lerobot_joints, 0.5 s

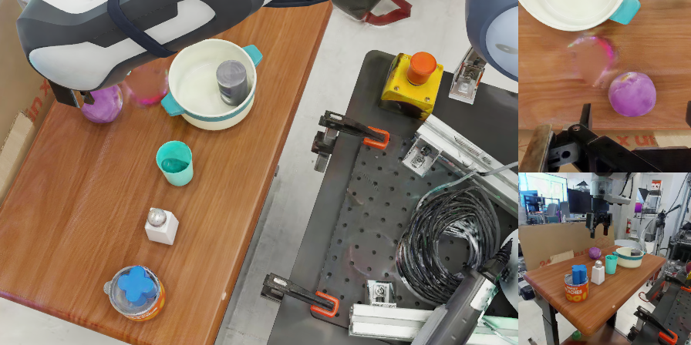R joints -5 29 5 -102 -5 132 -2, 656 -5 110, 0 -1 -100, -8 100 -1, 88. Camera 304 309 870, 13 -32 -94, -93 -37 0
{"j1.pos": -4.9, "j2.pos": 29.4, "j3.pos": 5.1, "j4.pos": -102.3, "j5.pos": -4.6, "j6.pos": 131.6, "j7.pos": -1.8, "grip.pos": 100}

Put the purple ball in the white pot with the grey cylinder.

{"j1.pos": -4.2, "j2.pos": 32.6, "j3.pos": 4.8, "j4.pos": -100.3, "j5.pos": -3.6, "j6.pos": 133.3, "j7.pos": 1.8, "grip.pos": 100}
